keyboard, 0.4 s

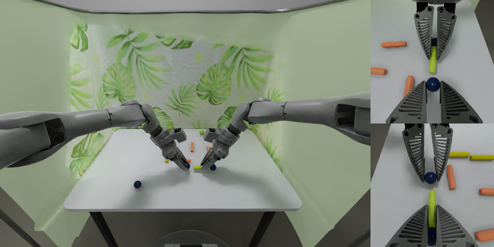R 91 560 541, -47 88 1, 2 0 100, 17. L 2 556 539, 51 86 3, 5 0 -100, 33. Base. Camera 596, 0 50 86, 100 0 0

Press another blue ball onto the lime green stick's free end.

R> r1 s1 q1 j1 x17 L> d6 f3 w1 x33
